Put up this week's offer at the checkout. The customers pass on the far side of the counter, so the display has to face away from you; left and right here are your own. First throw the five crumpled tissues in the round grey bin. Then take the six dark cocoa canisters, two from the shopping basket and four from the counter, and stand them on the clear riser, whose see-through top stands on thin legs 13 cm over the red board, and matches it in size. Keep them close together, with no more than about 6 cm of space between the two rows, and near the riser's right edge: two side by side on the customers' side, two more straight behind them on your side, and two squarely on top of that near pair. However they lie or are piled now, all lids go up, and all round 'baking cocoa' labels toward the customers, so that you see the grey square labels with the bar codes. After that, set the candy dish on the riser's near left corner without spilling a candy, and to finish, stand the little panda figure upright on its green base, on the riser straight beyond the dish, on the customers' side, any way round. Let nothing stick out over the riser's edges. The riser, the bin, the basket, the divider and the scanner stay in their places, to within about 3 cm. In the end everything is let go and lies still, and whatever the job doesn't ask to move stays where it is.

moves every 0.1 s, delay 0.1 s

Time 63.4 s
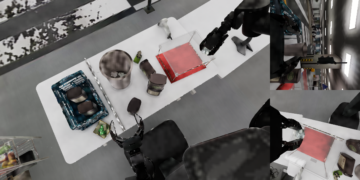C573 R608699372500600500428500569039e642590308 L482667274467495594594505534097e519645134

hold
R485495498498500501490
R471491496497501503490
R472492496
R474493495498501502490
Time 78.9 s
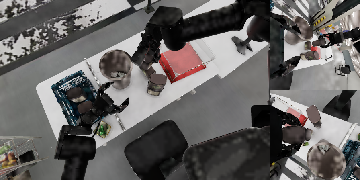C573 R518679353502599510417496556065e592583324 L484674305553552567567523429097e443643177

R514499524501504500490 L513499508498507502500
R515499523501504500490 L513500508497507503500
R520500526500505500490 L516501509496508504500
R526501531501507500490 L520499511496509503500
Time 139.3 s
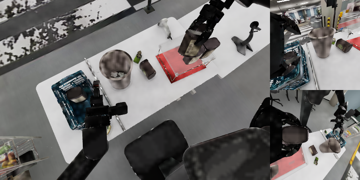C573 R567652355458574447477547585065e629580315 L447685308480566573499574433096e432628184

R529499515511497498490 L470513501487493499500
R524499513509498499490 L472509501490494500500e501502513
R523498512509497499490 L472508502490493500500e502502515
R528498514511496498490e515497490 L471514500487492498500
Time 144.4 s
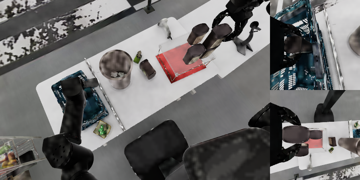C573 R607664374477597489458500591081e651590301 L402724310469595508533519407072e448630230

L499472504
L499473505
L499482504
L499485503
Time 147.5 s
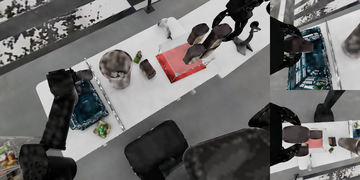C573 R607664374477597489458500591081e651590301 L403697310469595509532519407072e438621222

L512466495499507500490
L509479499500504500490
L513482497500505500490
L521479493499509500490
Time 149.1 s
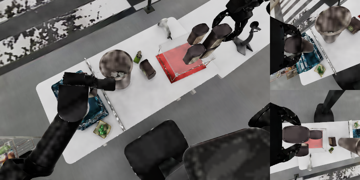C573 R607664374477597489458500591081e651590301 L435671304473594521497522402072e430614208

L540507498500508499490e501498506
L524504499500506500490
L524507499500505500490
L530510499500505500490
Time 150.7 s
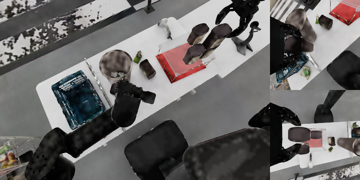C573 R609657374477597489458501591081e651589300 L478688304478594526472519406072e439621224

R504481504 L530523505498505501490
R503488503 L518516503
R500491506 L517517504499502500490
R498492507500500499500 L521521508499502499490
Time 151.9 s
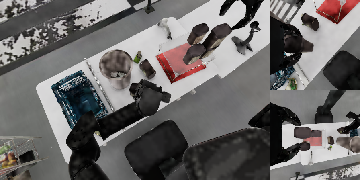C573 R609647378479597489458501591081e648583303 L501711312481595524464516408072e457631238

R502500496500501501500 L502513500
R501500496 L503514499
R501500497 L503512499
R501500497500500501500 L502510499
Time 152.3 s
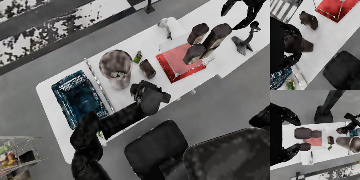C573 R610646377478597489459501591081e649584302 L502714312481595525464517408072e458633238

R501501497 L502510499
R501500497 L503510500e504509496
R500500497500499501500 L503509499e504510496
R500500498 L503508498
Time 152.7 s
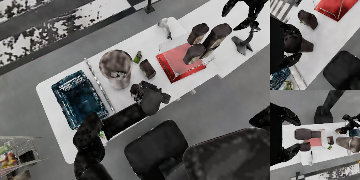C573 R610646375477597489458501591081e650585301 L502718313481595525464516408072e460635238

L502504499
L502501500
L502501500
L502501500
L502501500
L502501500
L502501500
hold
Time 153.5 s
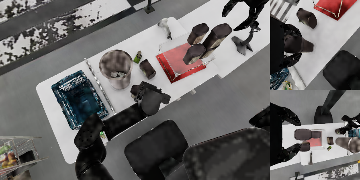C573 R610646375477597489458500591081e651586300 L502719312481595524464516408072e461636237

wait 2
L500504500499499499490
L500508499498498498490
L499508498498498498490
L500507499
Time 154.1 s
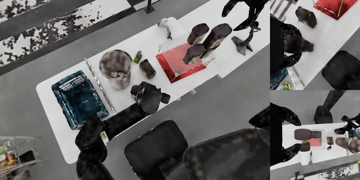C573 R610646375477597489458500591081e651586300 L503721312483596522466515407072e461637237

L500507499
L500508499
L500507498
L500506498
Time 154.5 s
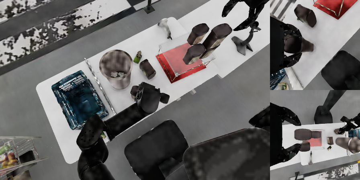C573 R610646375477597489458500591081e651586300 L502724312483596522466516407072e462638237

L500504498499500500517
L500502499499500500517
L500501499499500500515e501504497
L500501498499500500507e501504497
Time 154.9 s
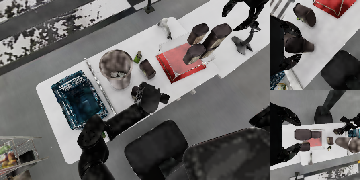C573 R610646375477597489458500591081e651586300 L503724313483596522466515407084e462639237

L500503497
L499502497
L499502498
L499502498
L499502497
L499502497
L499502497
L500502498
L500501498
L500501498
L500502497
L500502497
L500501498
L500501498
L500502497
L500502497
L500501498
L500501498
L500502498
L500502497
L500501497
L500501498
L500502498
L499502498
L499502498
L500501497
L500501498
L500501498
L499502498
L499502498
R486503495499502502500 L499501498
R472506490497504503500 L500501498
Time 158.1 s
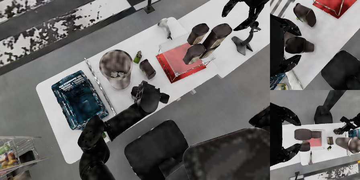C573 R610647375476596489459500591081e651586300 L503725313483596522466515407088e463639236

R475505490497502503500 L500502498
R476506490497502502500 L500498497
R471508488497503503500 L501494496
R467509486497503503500 L501492496
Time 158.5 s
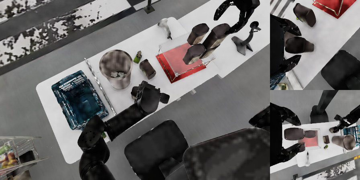C573 R599648371471595486463502593081e651586301 L503724312483596522466515407088e463639236

R478507490497502502500 L500495497
R479509489497502502500 L500492497
R474512488498504503500 L500488496
R470513484497504503500 L501486496e496500496
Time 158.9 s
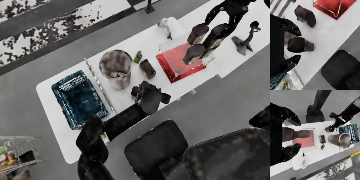C573 R586652366465593485468504595081e650585301 L504720311483596521466515407088e461638236

R480509489498502502500 L501491496e497502496
R482511488498502501500 L503490494
R476515485498504503500 L502484493
R473518481498504503500 L502479495
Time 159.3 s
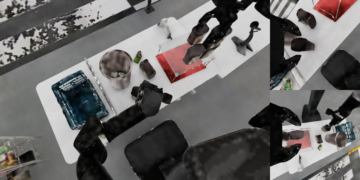C573 R578656362461591484472505596081e649585302 L504715310483596521466514407088e460638235

R483513487498502502500 L501487497
R484514487499502502500 L497487495
R478517485499504503500 L491484490500500499500
R475521479498505504500 L490480491
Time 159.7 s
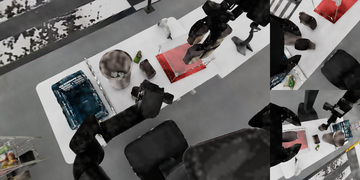C573 R567662356456588485477505597081e649586302 L503707308484596522466515407088e457635235

R486514486499503502500 L494488493
R486514485499502502500 L493489493
R480518484499504503500 L488487490499500499500
R478523478498504503500 L486483490e481483493
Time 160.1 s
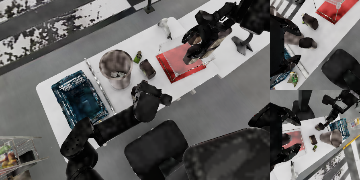C573 R561668351451586487482504598081e649587302 L500703305484596522466516407088e452633232

R487515485499503501500 L492489493e487485498
R488515484499503501500 L489491493
R481518482500504503500 L484491488499501499500
R479522477499504503500 L481488488
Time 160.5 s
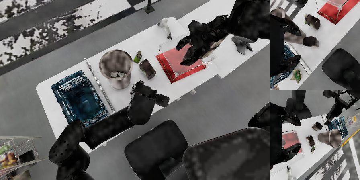C573 R552675344446584491488504599081e648588303 L494697301486597522465515407088e446628229

R488514484 L490491494
R489514484499502501516 L490492492
R482517481500504503516 L484491488e486485490
R480521474499504503513 L480488488e484482487
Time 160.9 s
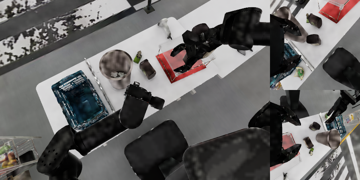C573 R546680339443582493493503600087e647588305 L490693299486597522465516408088e441625225

R481521474499505503506 L480488488
R481521473500506502500 L481489486
R482520473500506502500 L482488488
R482519471499506503500 L481488488
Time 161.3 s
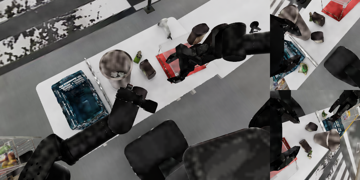C573 R536688329438579500502502600097e642589308 L481688294486597522465516408088e435619217

R483519471499507503500 L479488487
R485518472500506502500 L481489488499500501500
R485517472500507503500 L481488488e490485483
R484518470500510503500 L479487485500499501500
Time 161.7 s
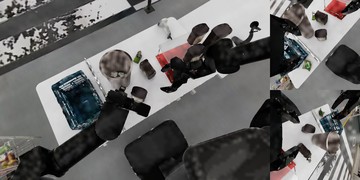C573 R529694320434575509514500599097e636591313 L473683289486597521465515408088e430614209

R489516473499508502500 L482489487
R487517474499506502500 L486492488
R485518480501508502500 L486491489
R486518478500507502500 L486492491
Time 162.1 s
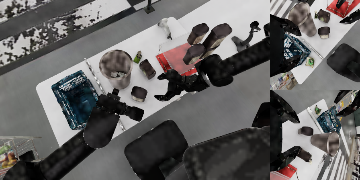C573 R522700311433572519527499596097e628596317 L465679285484596522466515407088e428610202

R492513484499504501500 L491494494
R493512492499502500500 L493496494
R492512499 L494496494
R493511500500501500500 L494497494
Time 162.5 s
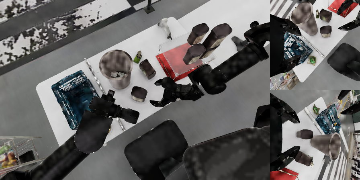C573 R518704307433571521530501595097e621602320 L462676283484596522466515407088e426608198

R495510501 L495497496500499501500
R496509500500502499500 L496498496
R496508500 L497499495
R495507500 L497499495
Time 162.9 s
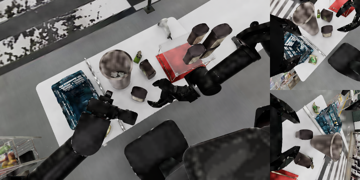C573 R516707307433571522532500595097e617604321 L460675282483596522466515407088e426608196

R496507501 L497498496
R497506501500501500500 L497499497
R500504500 L499500497
R501503500 L500501498e499495500
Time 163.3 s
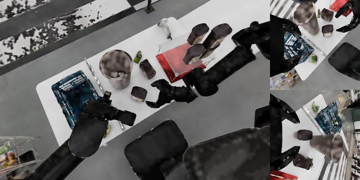C573 R514708307433571523532501595097e615606321 L459675281483596522466515407088e426607194

R501502500 L500501498e499495500
R501502500 L500501497
R501502500 L500501497
R501502500 L500502497
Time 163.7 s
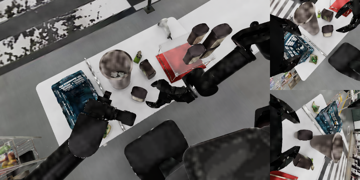C573 R514708307433571523533501595097e615606321 L459674281483596522466516407088e426606194

R501502500 L500502497
L500502497
L500502498
L500502498
L500501498
L500501498
L500501498
L500501498
L500501498
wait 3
R491511504
R482523507500501500500
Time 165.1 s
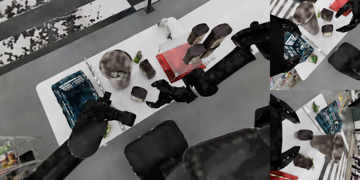C573 R514710308433571523533500594097e613607321 L459675281483596522466515407088e426606194

R484520505
R483520505
R479523508
R480521507
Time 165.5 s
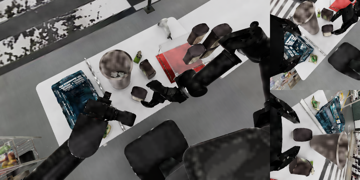C573 R506718310433571524534500594097e605613322 L459675281483596522466515407088e426606194

R485517506
R487514505
R492508503500501500460
R498502500500501500460
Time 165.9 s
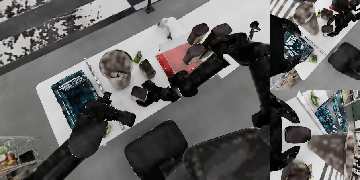C573 R500725313434571524534500594093e598617321 L459675281483596522466515407088e426606194

R500500500500500500460
R500500500500500500474
R500500500500500500486
R500500500500500500486
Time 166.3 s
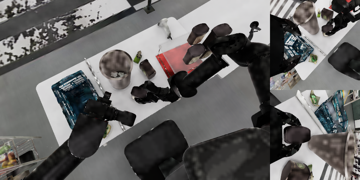C573 R500725313434571524534500594065e597618321 L459675281483596522466515407088e426606194

R500500500500500500486
R500493500
R500487500
R499477500
R498472501
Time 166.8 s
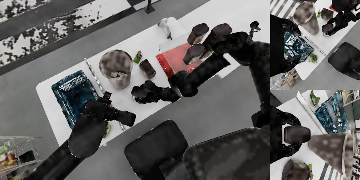C573 R501723312434571524534500594065e598616321 L459675281483596522466515407088e426606194

R497480501
R497491501
R499497500
R499497500
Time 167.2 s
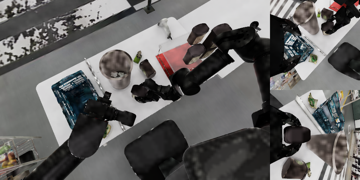C573 R500717313434571524534500594065e600612322 L459675281483596522466515407088e426606194

R499497500
R498497500
R498497501
R499498501
R499498501
R499498501
R498498500
R498498500
R498498500
R498498500
R498498500
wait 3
R509489508499496501490
R518479517499493502490
R527470530500492502490
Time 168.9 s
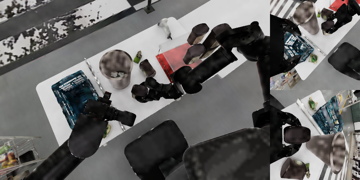C573 R502714314432570520530502595065e604609322 L459675281483596522466515407088e426606194

R530466529499490502490
R530464532500490502490
R530464531500491501490
R531464531500491501490
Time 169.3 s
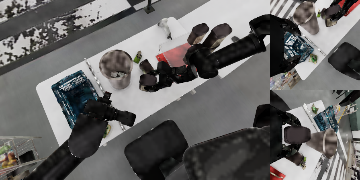C573 R515699325428569506513505599065e624596319 L459675281483596522466515407088e426606194

R530463530500491502490
R531464532501492502490
R532464531501492502490
R532464530501492501490
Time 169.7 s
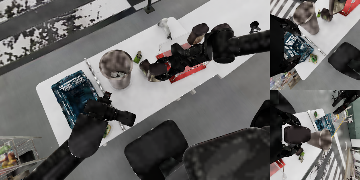C573 R528684335426567493496506600065e638590311 L459675281483596522466515407088e426606194

R532464530501493501490
R533464529501493501490
R535465529502493500490
R536465528502493500490
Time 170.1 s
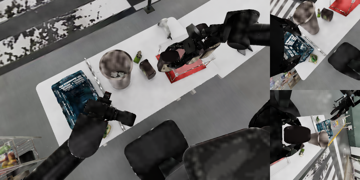C573 R542670344428567484483506598065e647591304 L459675281483596522466515407088e426606194

R536465528502493501490
R538467527502494500490
R540468525502494499490
R536473521503495500490
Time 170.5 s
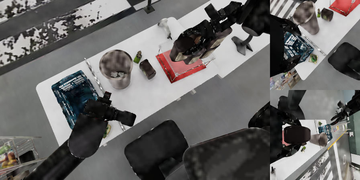C573 R557656352431568476471504595065e651592301 L459675281483596522466515407088e426606194

R532480519503496500490
R531484515501496500490
R519490511
R521496511502498499490
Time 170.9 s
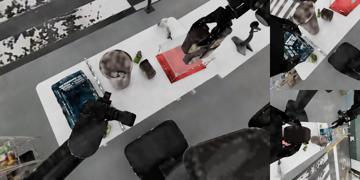C573 R569650358432569473465502594065e652592300 L459675281483596522466515407088e426606194

R526498509502496499490
R527499511501498499490
R523501508501498499490
R514508506
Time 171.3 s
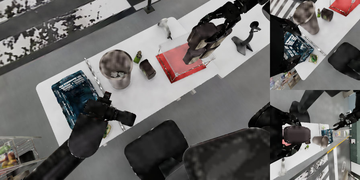C573 R578648361435570472460499591065e651592300 L459675281483596522466515407088e426606194

R507513503
R505514501
R504511501
R503510501
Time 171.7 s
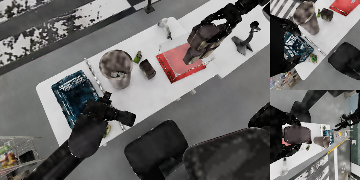C573 R580652362435570472459499591065e651592301 L459675281483596522466515407088e426606194

R503509501
R503509501
R503509501
R503507500
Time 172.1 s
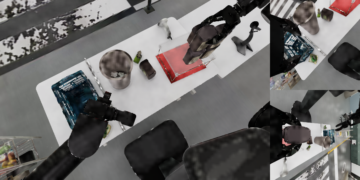C573 R580655362435570472459499591065e650592302 L459675281483596522466515407088e426606194

R502504500
R501502501
R501502501
R501502501
R501502500
R502501500
hold
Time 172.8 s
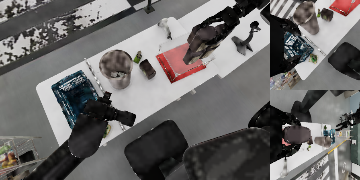C573 R581656362435570472459500591065e650592302 L459675281483596522466515407088e426606194

hold
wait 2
R501506500
R501510500
R501511500
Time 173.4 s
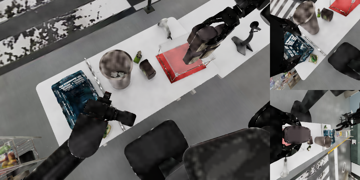C573 R581657362435570472460499591065e650592302 L459675281483596522466515407088e426606194

R501509500
R502508500
R503508501
R502506501
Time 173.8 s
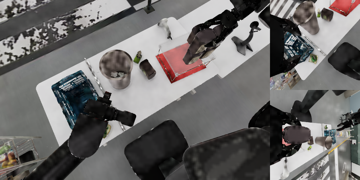C573 R582661362435570472460500591065e649592303 L459675281483596522466515407088e426606194

R501506501
R500506501
R501504500500500499517
R501502500500500499517
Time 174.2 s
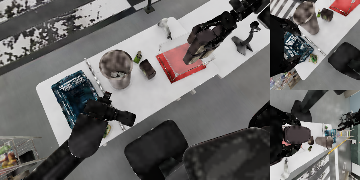C573 R582662362435571472460500592066e648592304 L459675281483596522466515407088e426606194

R500500500500500500514
R500501499500500500506
hold
hold
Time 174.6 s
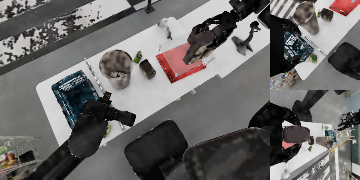C573 R582662362435571472460499591081e648592303 L459675281483596522466515407088e426606194

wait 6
R506495502
R511488505
R522476512
R529467516
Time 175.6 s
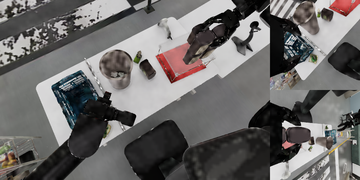C573 R587658363436571470459501591081e648591303 L459675281483596522466515407088e426606194

R523462515504497499500
R514462512507492498500
R496470506510487497500
R485481501511486496500
